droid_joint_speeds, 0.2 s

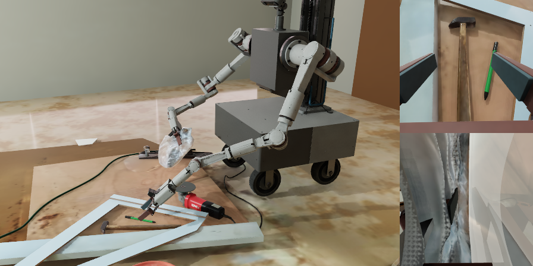R joints 127 -60 -138 -60 121 63 28, 485 -121 184, 9 93 -35, -57 -24 -78, 22. L joints -121 -77 137 -50 -21 22 -16, 797 314 74, 68 -23 -70, -33 -94 -1, 77. Camera 1020 1682 937, -32 -88 -34, -94 34 0

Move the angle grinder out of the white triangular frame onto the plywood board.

[0.41, 0.06, 0.20, 0.59, 0.78, 0.40, 0.62, 1.00, 0.00, 0.00, 0.00, 0.00, 0.00, 0.00, 0.00, 0.00]
